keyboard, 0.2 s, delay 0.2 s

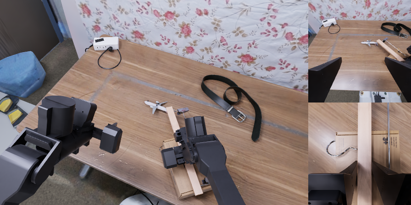R 119 703 265, -9 93 36, 97 0 24, 23. L -145 493 280, 28 63 73, 93 0 -36, 86. Camera 783, 1 82 57, 100 -1 0

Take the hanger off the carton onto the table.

R> d19 r26 s13 x23
